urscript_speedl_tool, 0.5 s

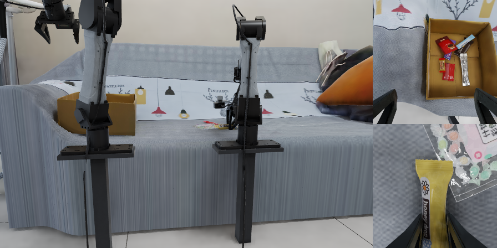R 188 212 1111, -34 94 -4, -12 0 99, 30. L -434 -122 969, -11 77 63, 98 -2 19, 90. Camera 226, 0 18 98, 100 0 0

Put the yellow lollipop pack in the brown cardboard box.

speedl(in_tool([0.000, 0.000, 0.000, 0.00, 0.00, 0.00]), a=5) # right
rq_move(202) # right
speedl(in_tool([0.000, 0.000, 0.000, 0.00, 0.00, 0.00]), a=5) # left
rq_move(21) # left
